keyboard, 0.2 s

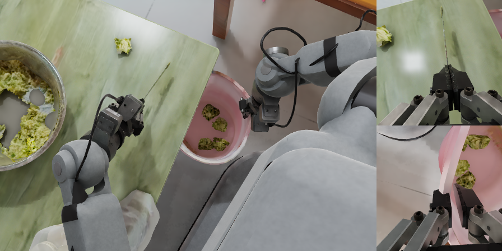R 164 1292 247, -14 99 -9, -99 -14 -2, 11. L -113 1115 248, 29 77 57, 85 7 -53, 1. Camera 1707, 0 99 17, 100 0 0

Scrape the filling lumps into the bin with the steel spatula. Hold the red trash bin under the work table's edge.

R> x11 L> a23 r5 w17 i1 q4 j4 x1
